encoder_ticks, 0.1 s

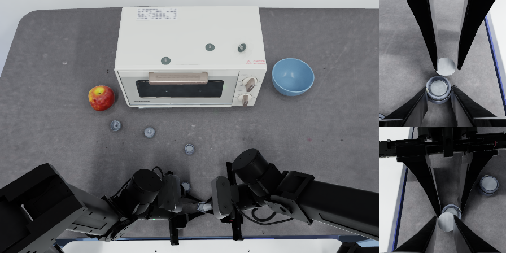R joints 48 83 31 -7 -26 -35, 151 -25 42, -3 65 -76, 100 1 -3, 18. L joints -47 101 17 45 31 24, 155 3 10, 7 -85 -53, -100 -8 0, 26. Camera 5 23 779, 44 0 -90, -2 -100 -1
2594,2989,2405,1973,1748,1644,18,1511,3194,2239,2565,2400,2323,26

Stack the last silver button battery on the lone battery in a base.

2596,2988,2403,1991,1762,1650,14,1511,3194,2239,2565,2400,2323,21
